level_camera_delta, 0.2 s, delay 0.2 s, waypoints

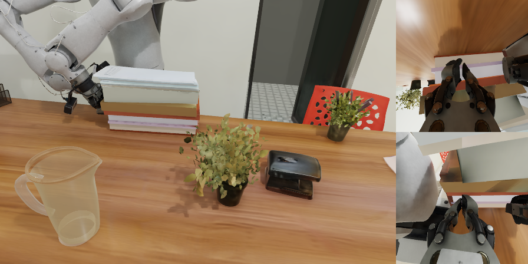R -318 434 1033, 97 24 -6, -6 0 -100, 0. L -334 446 918, 49 86 14, -6 -13 99, 0. Camera 498, 2 50 87, 100 -4 0

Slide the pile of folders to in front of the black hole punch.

R513500499499499500500 L516499494499500497500
